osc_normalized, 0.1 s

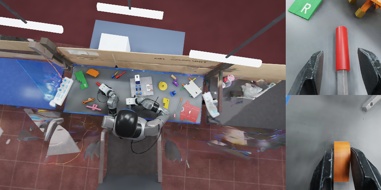R 157 60 19, -21 69 -70, 96 28 -2, 17. L 254 292 36, 40 78 -49, 88 -48 -4, 39. Camera 55 -72 1270, 15 2 -99, 15 -99 0

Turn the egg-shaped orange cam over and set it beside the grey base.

[0.001, -0.001, -0.003, 0.000, 0.000, 0.000, 1.00, 0.001, -0.002, 0.000, 0.000, 0.000, 0.000, 0.06]
